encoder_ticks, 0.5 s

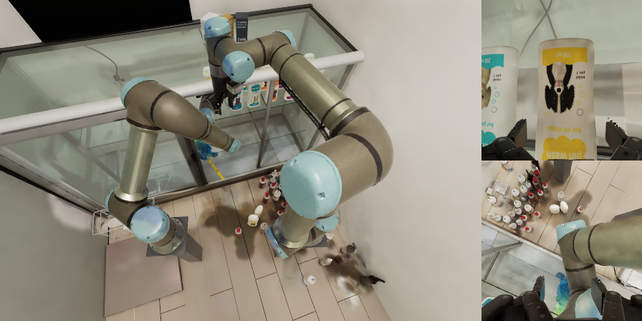R joints 115 -86 84 -89 -91 -14, 419 31 1024, -1 0 -100, -64 77 0, 56. L joints 53 -50 110 -227 -56 -7, 734 111 888, 98 -2 -19, 2 100 0, 88. Camera -197 1 1631, 52 -3 -86, -5 -100 1
3353,1068,3008,1040,1017,1885,56,2653,1480,3301,-539,1413,1968,88

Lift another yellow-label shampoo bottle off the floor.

3353,1068,3008,1040,1017,1885,56,2647,1466,3316,-541,1417,1967,88
